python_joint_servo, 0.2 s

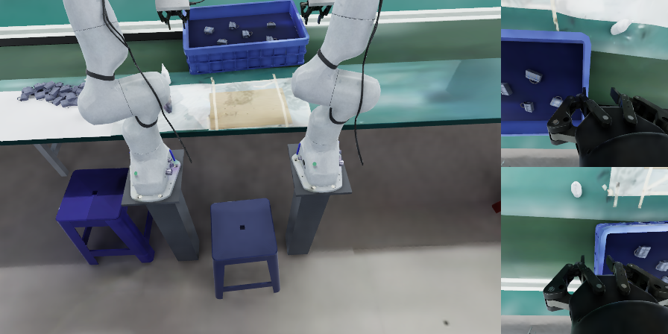R joints -21 20 16 -109 -6 137 -6, 657 -380 186, 15 0 -99, -4 100 -1, 54. L joints 23 24 -32 -107 20 133 -26, 660 244 186, 13 3 -99, -10 99 2, 61. Camera -710 -24 934, 59 -2 -80, -6 -100 -1
right.servo_j([-0.371, 0.352, 0.273, -1.902, -0.103, 2.390, -0.111])
right.gripper.move(0.054)
left.servo_j([0.395, 0.411, -0.550, -1.860, 0.355, 2.315, -0.449])
left.gripper.move(0.061)

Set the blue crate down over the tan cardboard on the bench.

right.servo_j([-0.325, 0.512, 0.262, -1.682, -0.131, 2.319, -0.096])
left.servo_j([0.280, 0.597, -0.485, -1.604, 0.382, 2.239, -0.447])
left.gripper.move(0.059)
